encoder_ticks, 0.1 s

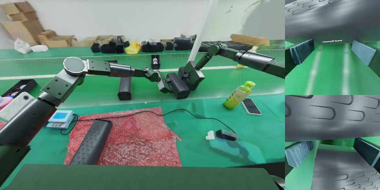R joints 3 61 -6 -60 100 72 -73, 740 -313 52, 20 21 -96, 95 19 24, 86. L joints -12 106 34 -55 -129 21 25, 710 -196 38, 31 -66 -68, -95 -22 -22, 86. Torso joints 543. Base. Head 0 46. Camera 139 -1 527, 70 2 -71, 2 -100 -1
2085,2738,1980,1370,3187,2863,1213,86,1911,3253,2430,1417,585,2292,2337,86,543,0,0,2048,2049,2568

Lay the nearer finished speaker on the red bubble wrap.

2088,2737,1986,1372,3195,2873,1200,86,1904,3249,2427,1406,588,2284,2333,86,543,0,0,2048,2048,2567
